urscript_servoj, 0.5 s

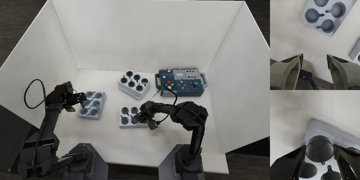R joints 39 17 34 0 39 -165, 255 -73 70, -1 2 -100, -43 90 2, 50. L joints 8 -17 33 -1 72 -16, 262 323 242, 1 -1 -100, 39 -92 1, 46. Camera -104 -24 1030, 53 2 -85, 0 -100 -2
servoj([0.6783, 0.2993, 0.5973, -0.0032, 0.6804, -2.8870]) # right
rq_move(68) # right
servoj([0.1452, -0.2904, 0.5794, -0.0159, 1.2589, -0.2712]) # left
rq_move(81) # left

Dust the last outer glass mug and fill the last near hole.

servoj([0.6786, 0.2930, 0.5996, -0.0047, 0.6732, -2.8850]) # right
rq_move(12) # right
